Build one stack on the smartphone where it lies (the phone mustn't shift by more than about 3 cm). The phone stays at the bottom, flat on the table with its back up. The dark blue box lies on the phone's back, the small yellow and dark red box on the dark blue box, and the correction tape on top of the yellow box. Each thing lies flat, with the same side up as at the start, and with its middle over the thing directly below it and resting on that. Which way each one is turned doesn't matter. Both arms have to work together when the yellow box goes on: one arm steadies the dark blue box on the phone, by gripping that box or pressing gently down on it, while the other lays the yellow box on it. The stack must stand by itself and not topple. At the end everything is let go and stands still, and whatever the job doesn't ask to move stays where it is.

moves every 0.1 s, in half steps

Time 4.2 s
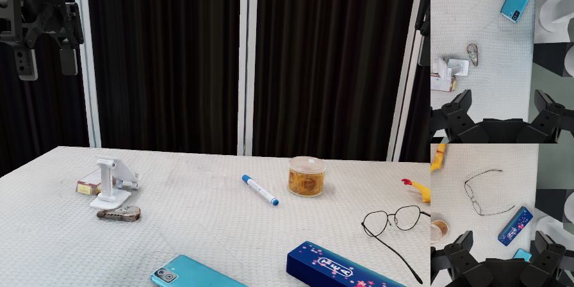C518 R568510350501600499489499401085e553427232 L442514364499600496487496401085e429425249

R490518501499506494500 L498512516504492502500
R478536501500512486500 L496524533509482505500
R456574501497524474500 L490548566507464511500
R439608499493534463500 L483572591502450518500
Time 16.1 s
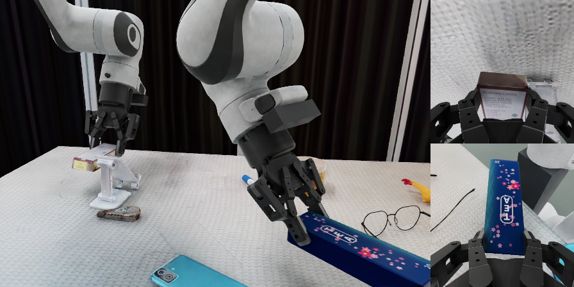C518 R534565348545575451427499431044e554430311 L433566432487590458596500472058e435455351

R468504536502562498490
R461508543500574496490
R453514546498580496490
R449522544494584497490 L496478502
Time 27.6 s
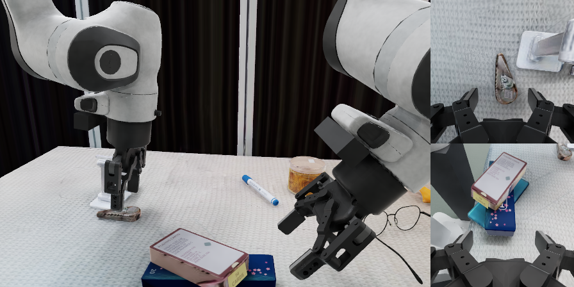C518 R522568342434575502502499600085e555419284 L457573387486599501513501599068e439424315

R509478477 L489486505503496510500
R509478477 L486484502503496510500
R510478483 L486484502501496508500
R511478493 L488484501501496508500
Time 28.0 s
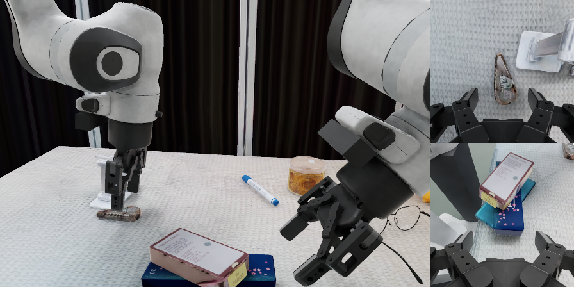C518 R523568338434575499501503600085e554419282 L457573387485599501513500599068e440425315

R508480503506500499500 L488484501501496508500
R503484510506500499500 L488484501501496506500
R499488512 L488484501501496506500
R499492512 L488484501501496506500
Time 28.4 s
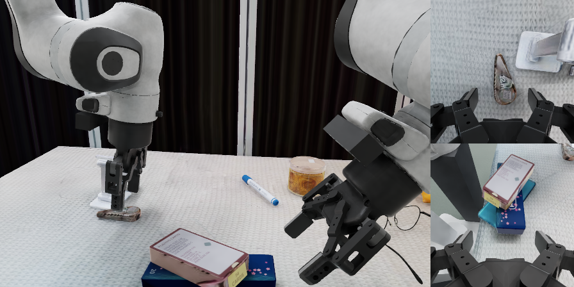C518 R524566337434575500502502600085e554419279 L456573387485599502513500599068e440425315

R499494512 L490484501501496506500
R499494512 L490484501501496506500
R499494512 L490484501503496506500
R499494512 L490486499503496506500
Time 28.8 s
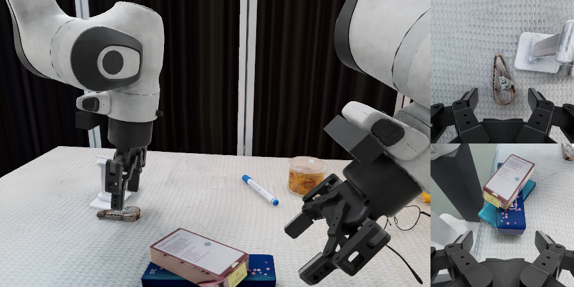C518 R524566337434575500502502600085e554419279 L456573388485599501512501599068e440425315

R499494512 L490486499503496506500
R499494512 L490486499503498506500
R499494512 L492486497501498506500
R499496510 L492486497501498506500
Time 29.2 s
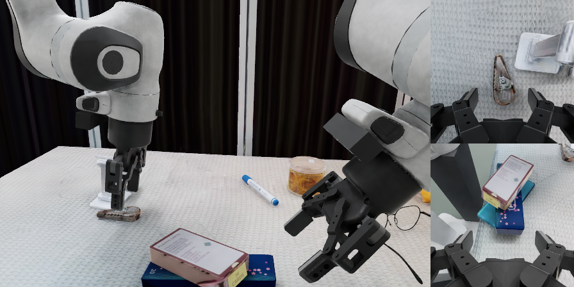C518 R524566338434575500501501600085e554418278 L456573388485599501512501599068e440425315

R499498508 L492486499501498506500
R499498508 L492486499503498506500
R499500506 L492486499503498506500
R499500506 L492486499503498506500
R499500506 L490486499503498506500
R499500506 L490486499503498506500
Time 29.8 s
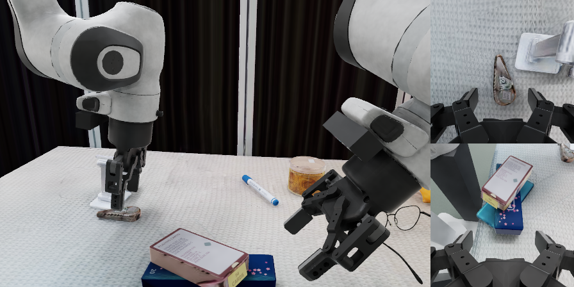C518 R524565338434575501501500600085e553418277 L456573388484599501512500599068e440425315

R499500506 L492486499
R499500506 L492486499
R498500504 L492486499
L494486499
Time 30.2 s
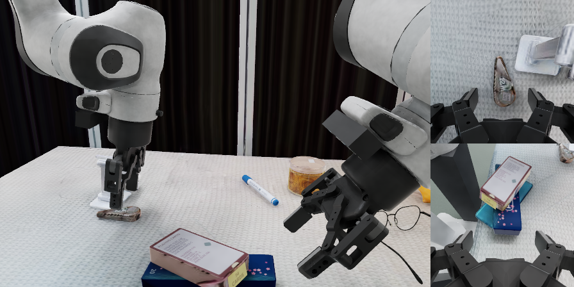C518 R524565339434575501501500600085e553418277 L456572388483598502511500599068e440424314

L496490498
L498494498
L500498496
L499502494
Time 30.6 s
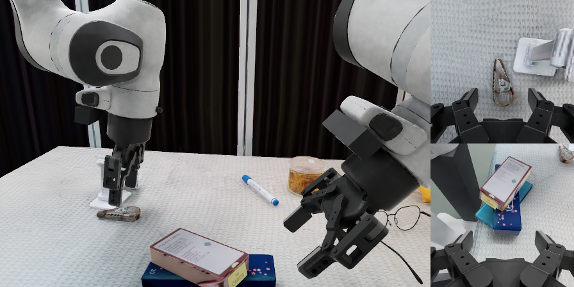C518 R524565339434575501501500600085e553418277 L455571388482598502512500599068e440424313

L499502494
L499502494
L499502494
L499502494
L499502494
L500502496
L500502496
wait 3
L500510500499498492500
L500518500498498484500
L500532502498500480500
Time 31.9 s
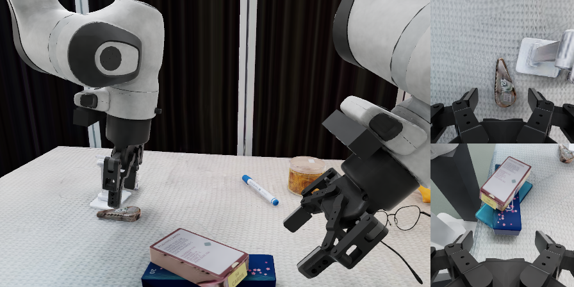C518 R524565339434575501501500600085e553418277 L455572387484599502510500600068e440424314

L501546506497502476500
L499550508498504480500
L501552508498504486500
L507546509499504490500e514522547
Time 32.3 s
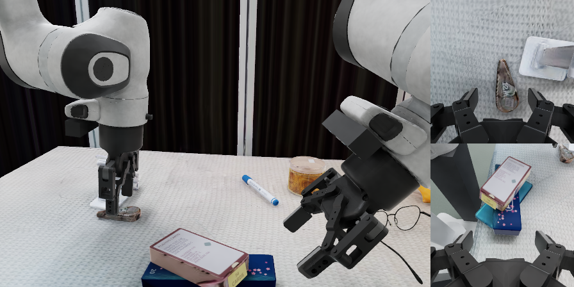C518 R524565339434575501501500600085e553418277 L454576387490599501509500600068e439425316

L509540511499506492500e517520540
L509530511499506492500
L510522513499506494500
L508516513499506494500
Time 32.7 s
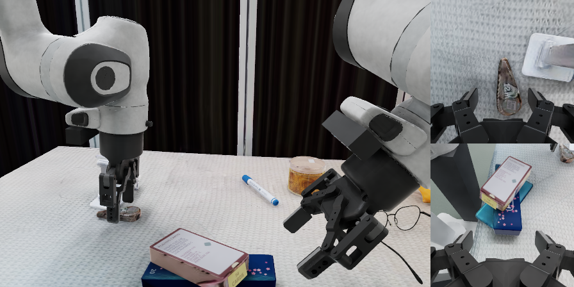C518 R524565339434575501501500600085e553418278 L454578386490600500509500600068e441426318

L506514515501506494500
L506514515501506494500
L506514515499506494500
L506516513499506494500
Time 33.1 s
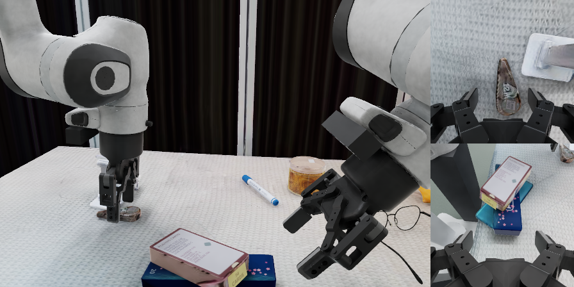C518 R524565339434575501501500600085e553418278 L454578386491600501509500600068e441426318

L508516513499506494500
L508516513499506494500
L508516513499506494500
L508516513499504494500
L508516513499504494500
L508516513499506494500
L506516513499506494500
L506516513499506494500
L506516513499506494500
L508516513499506494500
L508516513499504494500
L506516513499504494500
L506516513499504494500
L508516513499506494500
L508516513499506494500
L506516513499506494500
L506516513499506494500
L506516513499506494500
L506516513499506494500
L506516513499504494500
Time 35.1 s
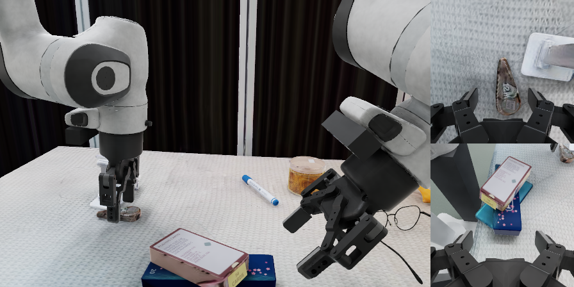C518 R524565339434575501501500600085e553418278 L454579386492600501509500600068e441426319

L505514511500504496500
L505512511
L503508512
L503506512
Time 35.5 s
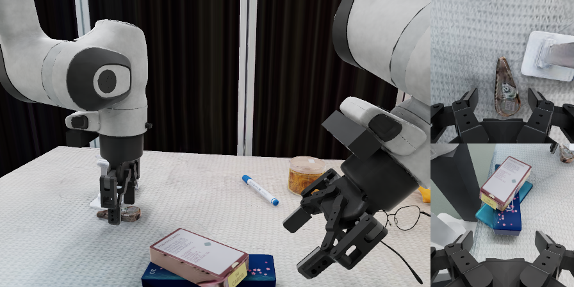C518 R524565339434575501501500600085e553418278 L455580387492600500509501600068e441427320

L503504510502506498460
L503504510502506498460
L503504508500506498460
L503506506500504498460
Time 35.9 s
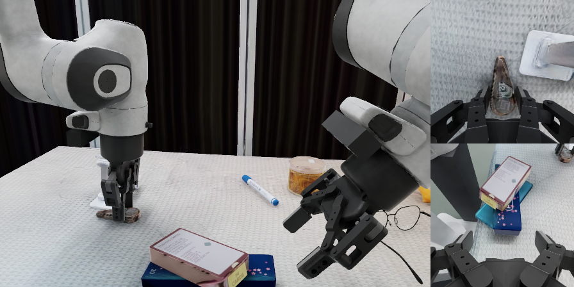C518 R524565339434575501501500600085e553418278 L455580387492600501509500600036e441427320

L503506506500504498464
L501506506500504498465
L501506506500504498465
L501506506500504498465
L501506506
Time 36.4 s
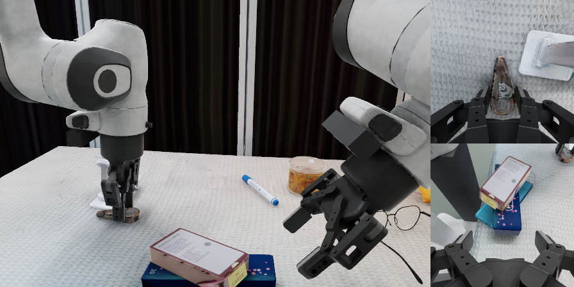C518 R524565339434575501501500600085e553418278 L455580387492600501509500600035e441427320

L501506506
L501506506
L501506506
L500506504
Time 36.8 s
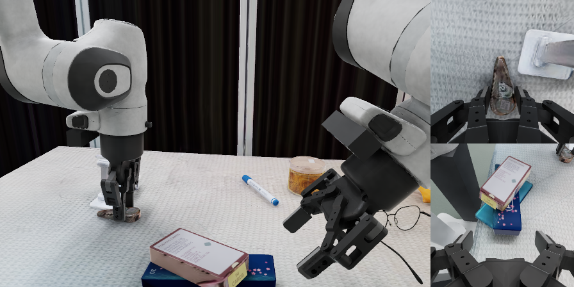C518 R524565339434575501501500600085e553418278 L455579388493600501511500599035e441427320

L500506502
L500506502
L500506500
L500506500
L500506500
L500496500
L500486500
L500466500
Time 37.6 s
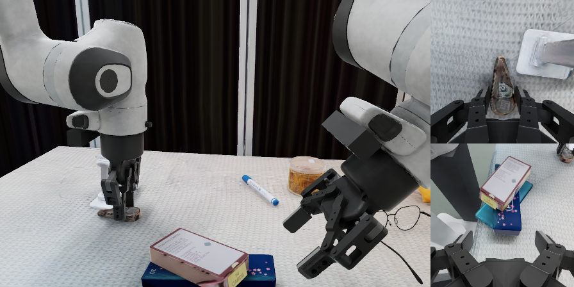C518 R524565339434575501501500600085e553418278 L455580388493600501511500599035e441427320

L500446500
L500430496
L499414492
L497416488
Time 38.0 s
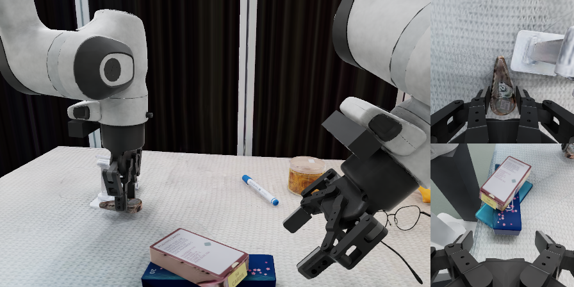C518 R524565339434575501501500600085e553418278 L456575390494600501511499599035e441426317

L496426484
L494444483
L493462479
L493472477
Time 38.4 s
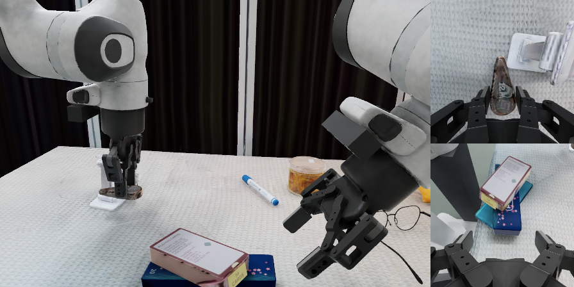C518 R524565339434575501501500600085e553418278 L456569391494600502511499599035e440423312

L493478477
L493478477
L493478477
L493478477
L495478476
L496476480
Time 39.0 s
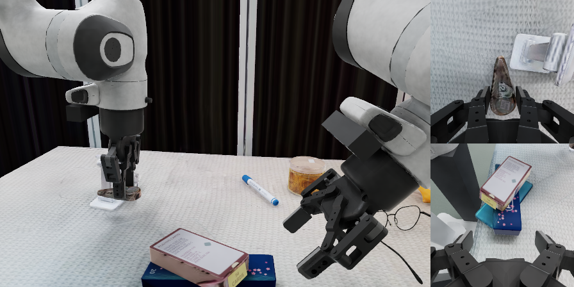C518 R524565339434575501501500600085e553418278 L455569389494600501511500599035e440423312

L496478486
L497482490
L497486492
L497488492
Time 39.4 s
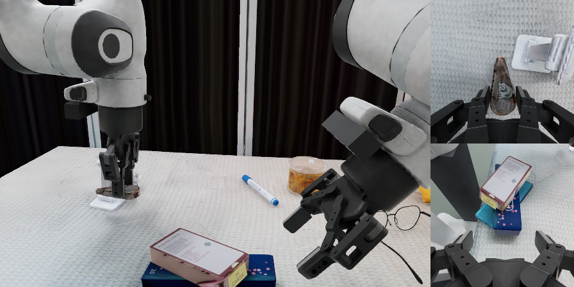C518 R524565339434575501501500600085e553418278 L455568389494600501511500599035e439423310

L499488492
L499488494
L499488494
L500490496
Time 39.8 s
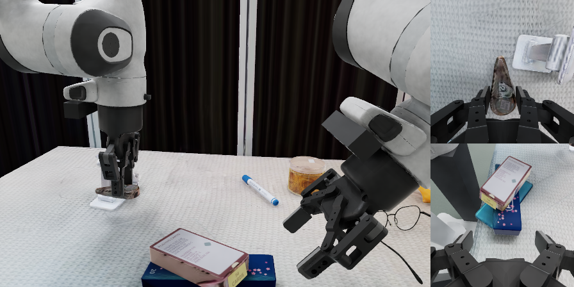C518 R524565339434575501501500600085e553418278 L455568388494600501511500599035e439422310

L498490496
L498492496
L500492496
L500492496
L500492496
L500492496
L500492496
L500492496
L500492498
L500494498
